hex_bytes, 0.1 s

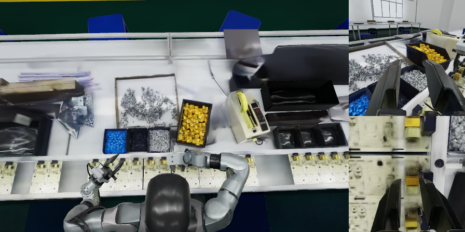R 35 991 128, -34 94 -1, -2 0 100, 21. L -219 871 126, 69 -12 71, 72 -1 -70, 28. Camera 1079, 1 94 34, 100 -1 0

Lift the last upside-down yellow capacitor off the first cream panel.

80180680C800800800BD4800800800800800800A6D
